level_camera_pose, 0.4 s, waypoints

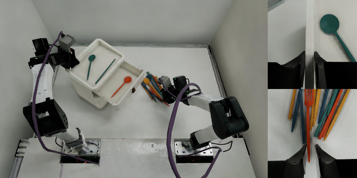R 211 920 471, -43 78 45, 70 -3 71, 15. L -293 697 575, 48 52 70, 83 -2 -56, 16. Camera 964, 2 87 50, 100 -2 0
R553730368457578545570497571015 L427674394548552570583498444016

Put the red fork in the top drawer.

R554737365461584539571501570015 L427674394548552570583498444000
